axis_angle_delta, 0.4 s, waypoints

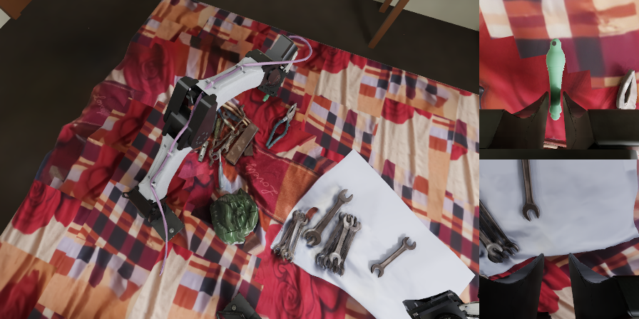R 336 -416 146, 40 -6 -91, -17 -98 -1, 32. L 570 281 52, 51 15 -85, 24 -97 -2, 18. Camera 155 4 756, 21 22 -95, 73 -68 0

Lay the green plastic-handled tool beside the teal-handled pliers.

right position: 0.0 0.0 0.0; rotation: -0.60 -0.58 0.55 0.1; gripper: 3.2
left position: -0.2 -0.5 -2.6; rotation: -0.65 0.54 -0.54 1.9; gripper: 0.0
